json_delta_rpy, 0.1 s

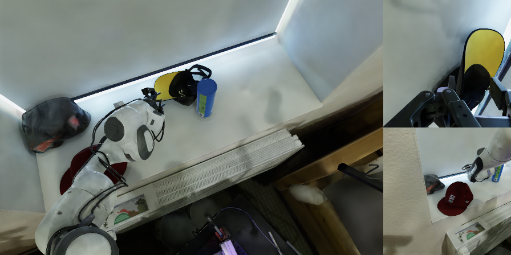R 676 -275 81, 35 -64 -69, 77 -22 60, 46. Camera 229 -63 914, 29 -25 -92, -65 -76 0

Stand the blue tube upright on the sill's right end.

{"arm": {"position": {"x": -5.0, "y": -2.1, "z": 15.3}, "rotation": {"roll": 0.6, "pitch": 2.2, "yaw": 3.5}, "grip": 0.61}}
